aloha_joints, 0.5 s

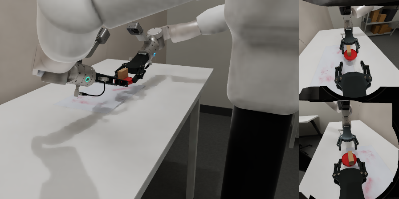R joints 34 50 -49 -67 41 -14 70, 425 -184 74, 11 92 -38, 99 -12 -1, 64. L joints -69 26 103 -66 -64 -12 -44, 431 -114 79, -12 -92 -38, -99 13 0, 72. Camera 30 664 343, 32 -88 -35, -94 -34 0
[-1.197, 0.448, 1.794, -1.148, -1.117, -0.212, -0.764, 0.99, 0.585, 0.867, -0.861, -1.167, 0.721, -0.236, 1.227, 0.89]

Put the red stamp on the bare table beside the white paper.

[-1.191, 0.392, 1.792, -1.123, -1.118, -0.196, -0.738, 1.00, 0.588, 0.868, -0.861, -1.168, 0.724, -0.237, 1.225, 0.69]
